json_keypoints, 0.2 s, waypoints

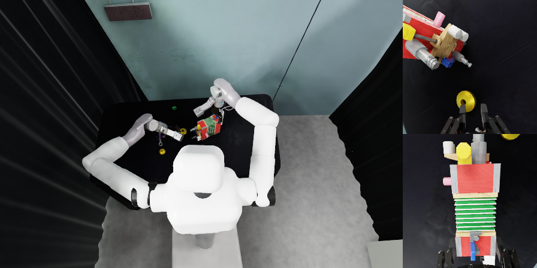R 536 -88 159, 0 0 -100, 88 48 0, 60. L 466 148 89, 24 -50 -83, -80 39 -46, 26. Camera -193 4 1278, 48 0 -88, 0 -100 0
{"right": {"points": [536.0, -88.6, 279.4, 500.7, -107.6, 159.4, 571.0, -69.2, 159.4]}, "left": {"points": [436.7, 207.5, 189.2, 447.4, 156.6, 78.7, 483.9, 139.0, 99.8]}}

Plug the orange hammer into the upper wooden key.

{"right": {"points": [536.0, -88.5, 279.6, 518.5, -97.7, 159.6, 553.2, -78.7, 159.6]}, "left": {"points": [437.7, 202.8, 196.3, 450.3, 165.3, 80.7, 484.2, 141.8, 101.1]}}
